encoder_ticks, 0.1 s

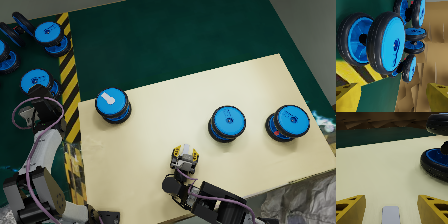R joints 67 128 41 66 78 20, 288 -45 42, 98 -20 -8, -20 -98 2, 54. L joints 20 101 64 8 -22 -101, 452 537 171, 64 63 -44, 32 30 90, 67. Camera 109 26 956, 35 2 -93, 5 -100 0
2807,3508,2515,2795,2933,2276,54,2271,3198,2778,2143,1795,897,67

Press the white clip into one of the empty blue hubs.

2806,3482,2515,2769,2932,2275,54,2271,3198,2778,2143,1795,897,69
